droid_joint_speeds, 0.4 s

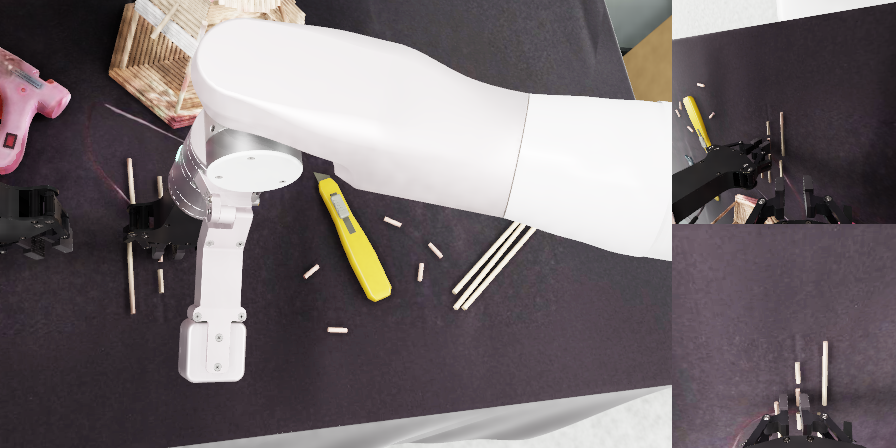R joints 80 0 -108 -64 -12 -20 63, 405 70 20, 1 6 -100, 4 100 6, 11. L joints -87 61 110 -93 37 -50 -16, 386 176 89, 0 -57 -82, 0 82 -57, 18. Camera 159 184 709, 34 -35 -87, -13 -94 32

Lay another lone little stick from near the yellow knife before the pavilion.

[0.06, 0.52, 0.10, -0.61, 0.26, 0.97, 0.22, 0.85, 0.00, 0.00, 0.00, 0.00, 0.00, 0.00, 0.00, 0.74]
